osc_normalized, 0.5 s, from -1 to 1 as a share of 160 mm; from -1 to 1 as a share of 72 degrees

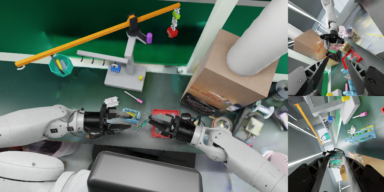R 227 4 184, 17 98 -14, -38 -6 -92, 38. L 201 83 188, 22 -95 -21, -63 3 -78, 52. Camera 107 6 907, 27 5 -96, 20 -98 0

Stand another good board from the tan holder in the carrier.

[0.054, -0.019, -0.081, 0.054, 0.101, 0.049, 1.00, -0.056, -0.011, 0.051, -0.069, -0.109, -0.022, -0.28]
